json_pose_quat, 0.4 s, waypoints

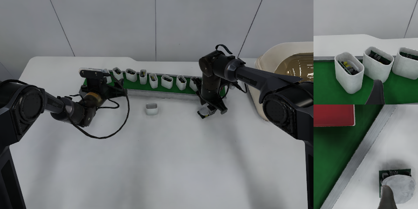R 419 -164 53, 0 -13 -99, -89 -45 6, 46. L 494 193 115, 90 -26 -35, -23 -97 13, 62. Camera -13 33 677, 58 0 -82, -1 -100 0
{"right": {"position": [0.419, -0.164, 0.053], "rotation": [0.058, 0.851, -0.521, 0.033], "gripper": 0.046}, "left": {"position": [0.494, 0.193, 0.115], "rotation": [0.119, 0.819, -0.058, 0.559], "gripper": 0.062}}

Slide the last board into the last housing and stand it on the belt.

{"right": {"position": [0.427, -0.162, 0.056], "rotation": [0.048, 0.853, -0.518, 0.048]}, "left": {"position": [0.459, 0.148, 0.113], "rotation": [0.000, 0.822, 0.000, 0.569], "gripper": 0.063}}
